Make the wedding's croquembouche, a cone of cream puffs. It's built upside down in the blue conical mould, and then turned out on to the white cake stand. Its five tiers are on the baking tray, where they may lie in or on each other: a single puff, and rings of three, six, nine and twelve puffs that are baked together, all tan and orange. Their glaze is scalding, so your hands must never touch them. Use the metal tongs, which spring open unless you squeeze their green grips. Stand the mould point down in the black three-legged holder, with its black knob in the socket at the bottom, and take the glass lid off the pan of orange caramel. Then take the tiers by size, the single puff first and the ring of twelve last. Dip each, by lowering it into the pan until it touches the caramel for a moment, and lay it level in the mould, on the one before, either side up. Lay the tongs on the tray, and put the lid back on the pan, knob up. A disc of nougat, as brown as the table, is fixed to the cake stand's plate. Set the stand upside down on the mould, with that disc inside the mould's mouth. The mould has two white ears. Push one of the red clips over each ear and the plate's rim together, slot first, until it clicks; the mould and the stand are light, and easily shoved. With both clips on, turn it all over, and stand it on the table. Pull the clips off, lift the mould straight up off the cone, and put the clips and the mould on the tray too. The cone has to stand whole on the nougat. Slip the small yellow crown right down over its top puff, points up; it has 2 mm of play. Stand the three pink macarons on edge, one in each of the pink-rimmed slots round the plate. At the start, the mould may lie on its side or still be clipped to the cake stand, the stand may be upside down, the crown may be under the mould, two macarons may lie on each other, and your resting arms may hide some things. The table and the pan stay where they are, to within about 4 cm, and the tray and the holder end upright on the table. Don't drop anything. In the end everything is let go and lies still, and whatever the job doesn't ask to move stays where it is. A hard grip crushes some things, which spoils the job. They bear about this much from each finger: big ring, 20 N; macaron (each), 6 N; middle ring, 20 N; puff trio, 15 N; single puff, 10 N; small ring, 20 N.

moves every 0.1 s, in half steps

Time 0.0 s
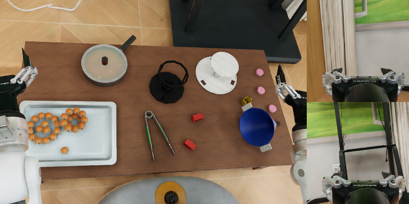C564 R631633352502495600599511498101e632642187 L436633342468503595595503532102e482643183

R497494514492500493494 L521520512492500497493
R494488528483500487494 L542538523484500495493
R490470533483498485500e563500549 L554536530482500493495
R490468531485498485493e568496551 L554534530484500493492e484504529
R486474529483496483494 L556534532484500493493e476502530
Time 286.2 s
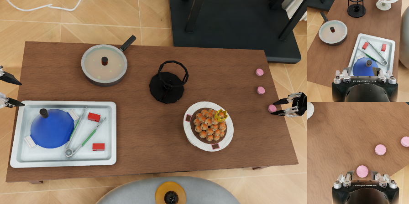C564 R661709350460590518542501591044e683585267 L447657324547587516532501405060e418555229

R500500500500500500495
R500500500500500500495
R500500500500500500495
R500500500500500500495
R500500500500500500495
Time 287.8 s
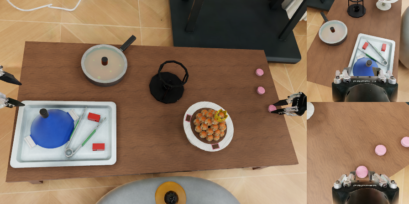C564 R660708350460590517542501591031e684584266 L447657324547587516532501405060e418555229

R500424500
R502394506
R500384506
R496380506
R496378506
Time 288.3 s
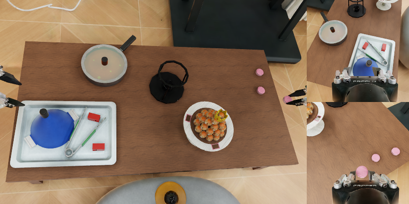C564 R661683350461590517542502591031e690574258 L447657324547587516532501405060e418555229

R483390507
R473400506e514486467
R452420503e510494475
R438434503
R428460499
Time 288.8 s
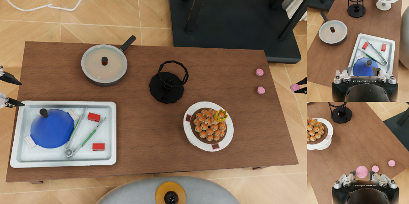C564 R651663350460590518543501590031e693570252 L447657324547587516532501405060e418555229

R426474499
R432484497
R428490497
R424494498
R418498496
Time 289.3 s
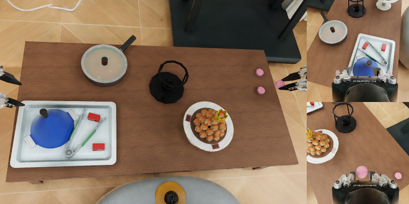C564 R634660350461590518543500590031e692570254 L447657324547587516532501405060e418555229

R444498496
R444498496
R436498499
R418498494
R444500496
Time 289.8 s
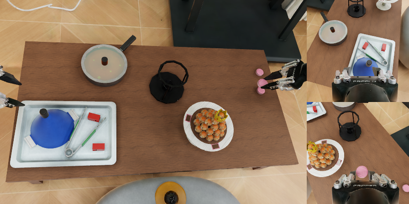C564 R619660349460590518542500591031e690571259 L447657324547587516532501405060e418555229

R446500496
R436500497
R418498494
R444498496
R450498496e481458537
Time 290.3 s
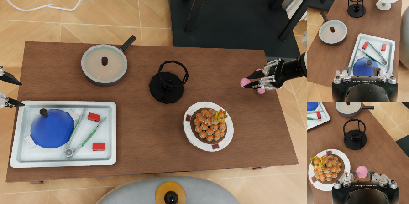C564 R604660349460590518543501590031e687570265 L447657324547587516532501405060e418555229

R438500498e475448546
R426498495
R452500495
R450500494e473470536
R438500496e463462545
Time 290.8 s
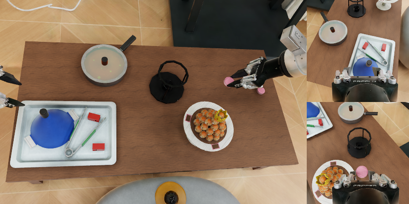C564 R590660348460590518543501590031e681562275 L447657324547587516532501405060e418555229

R426498495
R450500496
R448500496e465478536
R436500497e457474543
R428500497
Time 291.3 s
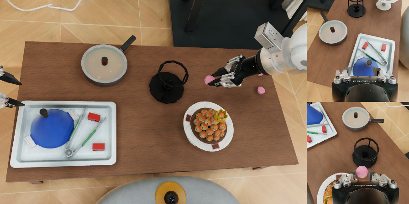C564 R574660348460590518543501590031e671557285 L447657324547587516532501405060e418555229

R450500494
R448500494
R436500497e447476540
R422500496e434470547
R456500501
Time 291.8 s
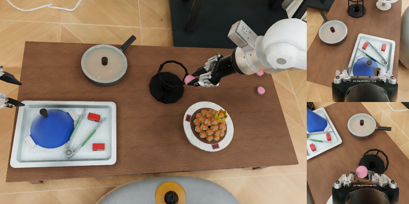C564 R559660347460590518542501591031e660553294 L447657324547587516532501405060e418555229

R454500501
R440500502e441484534
R422500496e427478539
R454500501
R456510501
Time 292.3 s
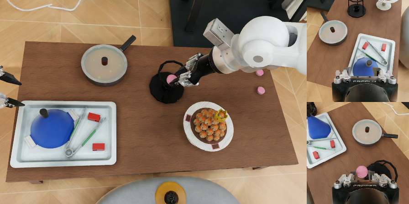C564 R545660346460590518542501591031e648551300 L447657324547587516532501405060e418555229

R442518502e434490527
R438518496e428482527
R454532501
R460548505
R468542498498500498500e445504516
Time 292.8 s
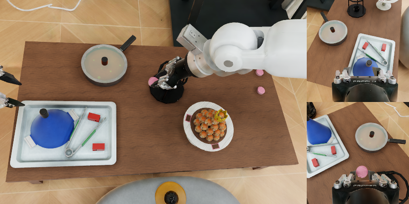C564 R532668346460590518542501591031e634552306 L447657324547587516532501405060e418555229

R480548497e449504514
R488560505
R492566499
R496568498
R500572502
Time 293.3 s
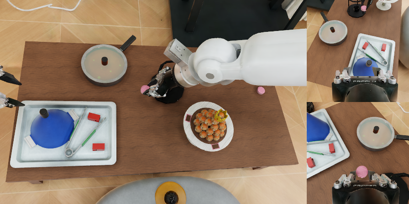C564 R529682346460590518542501591031e626558308 L447657324547587516532501405060e418555229

R502574500
R502554498
R500544498
R500540502
R500538498
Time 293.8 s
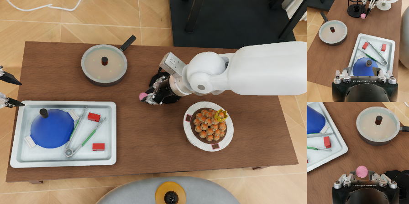C564 R529695346460590518542501591031e623567309 L447657324547587516532501405060e418555229

R500530500
R500524500
R500520500
R500518500e504524498
R500516500e504524498
